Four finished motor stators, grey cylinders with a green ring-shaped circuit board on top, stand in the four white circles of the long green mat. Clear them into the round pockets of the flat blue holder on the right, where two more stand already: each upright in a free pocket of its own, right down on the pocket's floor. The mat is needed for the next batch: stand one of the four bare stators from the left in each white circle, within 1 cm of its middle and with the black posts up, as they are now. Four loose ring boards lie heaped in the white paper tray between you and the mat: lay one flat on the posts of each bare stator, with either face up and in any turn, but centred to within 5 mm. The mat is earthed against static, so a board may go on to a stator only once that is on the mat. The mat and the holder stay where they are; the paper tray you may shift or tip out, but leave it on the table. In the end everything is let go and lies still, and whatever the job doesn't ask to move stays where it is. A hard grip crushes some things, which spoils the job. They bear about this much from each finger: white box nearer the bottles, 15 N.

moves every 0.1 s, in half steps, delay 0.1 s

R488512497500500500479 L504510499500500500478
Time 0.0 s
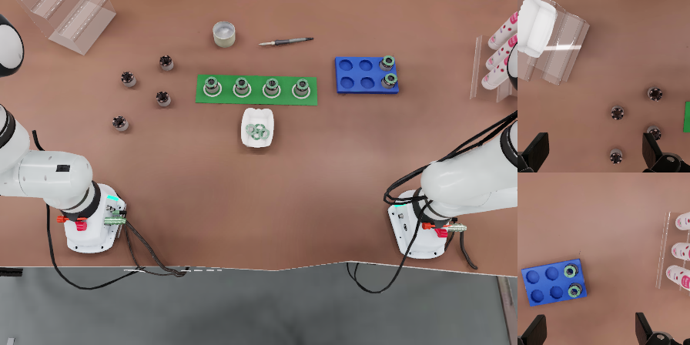C572 R650672452499600501599501484085e633625337 L375677463493600500600507497086e369624346

R474522493500500500479 L508520497500500500478
R445546485500500500479 L515540493500500500479
R417564476502500499494 L524556491500500500494
R386586463502494499500 L536578487502506499500
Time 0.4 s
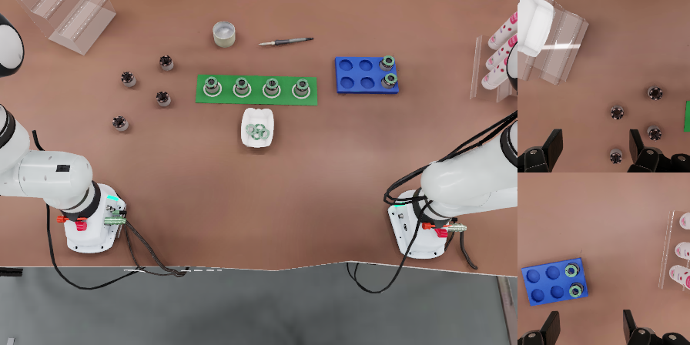C572 R646677452498600500599502485064e633624337 L375680463493600499600507497064e370624346

R368598447502484499500 L542592479503510498500
R359604436503476498500 L549606471506522495500
R361608431503470498500 L550612463508530494500
R366608431503468498500 L552616456509538493500
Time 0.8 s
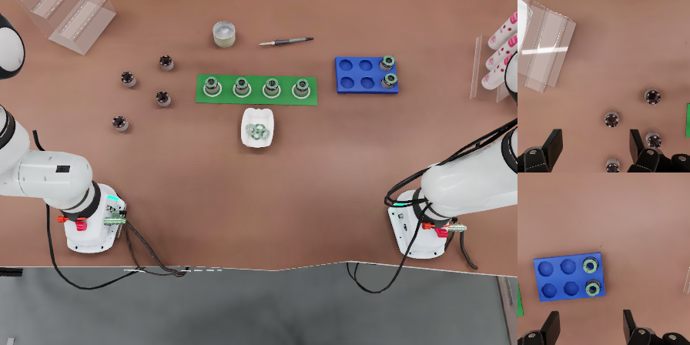C572 R626693449498600499600502495064e629623332 L381695463494600500599506491064e370624344

R370608432505466496500 L551614452508540491500
R373608437505464496500 L551614452508542491500
R373606440505460496500 L552614453510542490500
R376606443503458498500 L552614456510544490500
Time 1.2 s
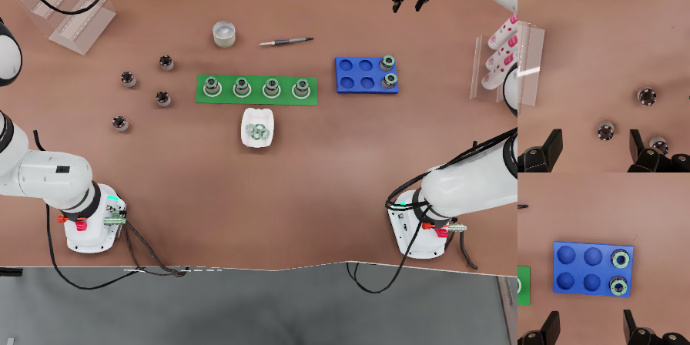C572 R604711442498600499599502511064e626622328 L389715459497600504596504472064e371622341

R377604445503458498500 L553612458510544490500
R377606452503458498500 L552612459508544491500
R375610459503458498500 L553612463508542491500
R372616464503458498500 L554614468507542489500
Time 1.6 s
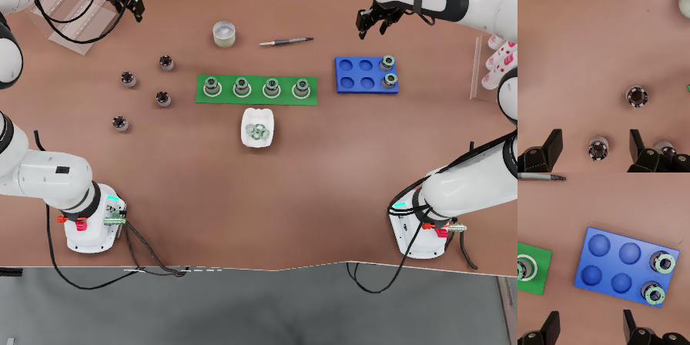C572 R583727433498600499595502530064e622622328 L397733455502600508588502452064e372622341

R371618467503458498500 L556618474507542489500
R371620470502456496500 L552614479507540489500
R370618471502456496500 L549610481508538491500
R375612474502458496500 L546594484507534492500
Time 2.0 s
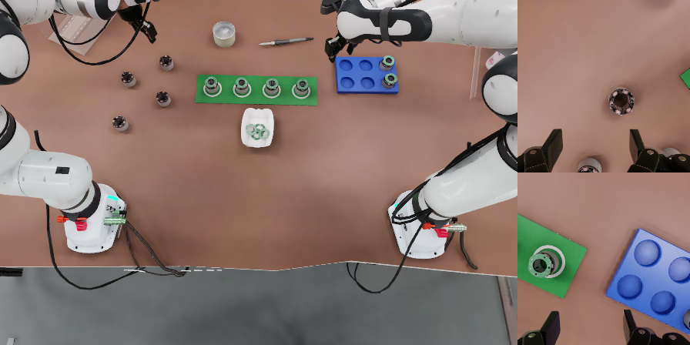C572 R563745426499600499588501548064e617625335 L404751450508599510576501436064e373624345

R381604479502462499500 L542582485507530492500
R399586488502472499500 L536564487505522493500
R413572497502480499500 L531552491503514495500
R437554507503488498500 L524538491502508496500
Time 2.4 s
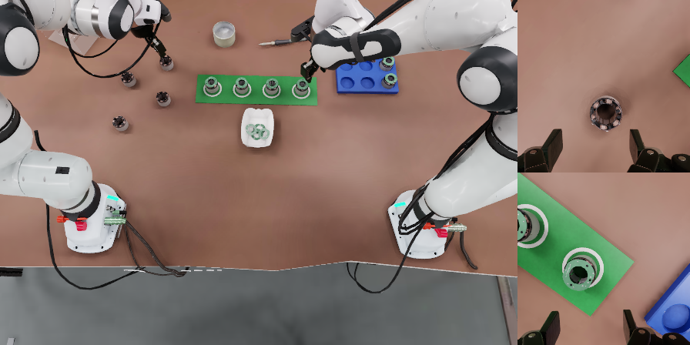C572 R546761419500600498578501563064e610630344 L410764448511599511567500426064e375627352

R453542512504496499500 L521528494502506496500
R470522514 L515514496
R481508515 L510506500
R488500514 L507500499
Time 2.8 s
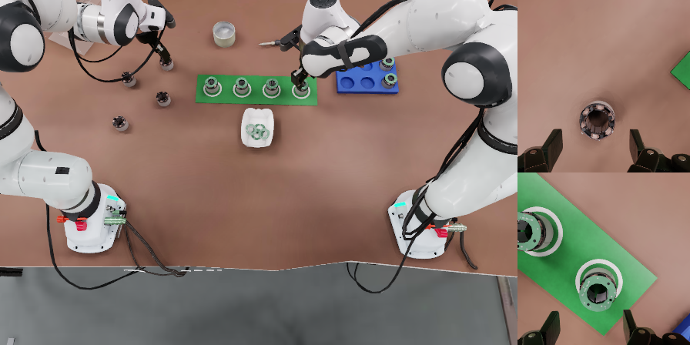C572 R540768419499600498575502566064e606634349 L412769447512599510566500425064e375629354

R490496513 L506498501
R492496512 L506498501
R493498511 L506498501
R492498509 L506498498
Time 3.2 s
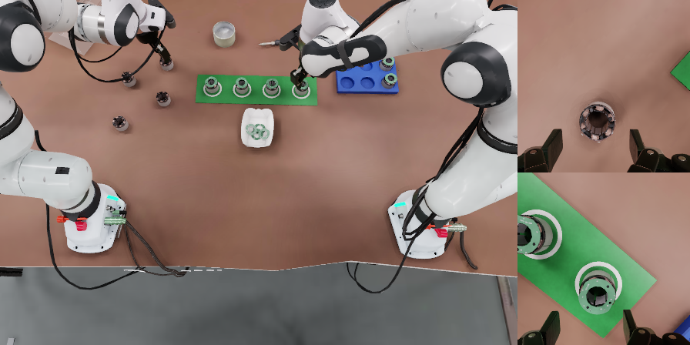C572 R540768420500600499575501566064e606635349 L412769447513599511565500424064e375629355

R494500505 L505498496
R495502504 L502500496
hold
hold
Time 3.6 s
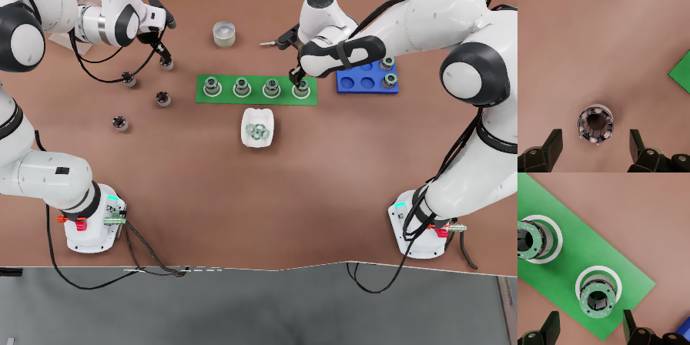C572 R539768420500600500576500565064e606635349 L413769447514598511565500424064e376629355

hold
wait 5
R502512503 L499510506
R502524509 L500524510
R500544510 L499550511
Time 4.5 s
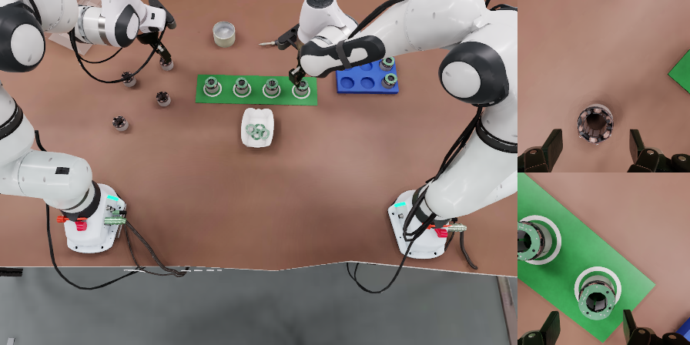C572 R539769421500600500576500565064e605635350 L413769447514598511565500424064e376630355

R499562511 L499574511
R498564507 L499582511
R495558504 L497580510
R494544502 L499564511
